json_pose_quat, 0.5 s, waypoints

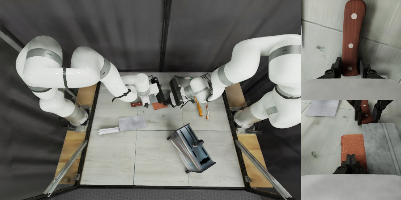R 105 -36 24, -16 75 -64, 98 22 1, 0. L 116 101 17, 2 -5 -100, 96 29 1, 35. Camera -276 66 880, 43 0 -90, 1 -100 0
{"right": {"position": [0.105, -0.036, 0.024], "rotation": [0.330, -0.563, -0.708, -0.270], "gripper": 0.000}, "left": {"position": [0.116, 0.101, 0.017], "rotation": [0.021, 0.598, 0.801, -0.012], "gripper": 0.035}}

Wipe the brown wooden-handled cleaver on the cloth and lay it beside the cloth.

{"right": {"position": [0.105, -0.039, 0.021], "rotation": [0.327, -0.565, -0.709, -0.266]}, "left": {"position": [0.100, 0.173, 0.017], "rotation": [0.019, 0.598, 0.801, -0.009], "gripper": 0.000}}
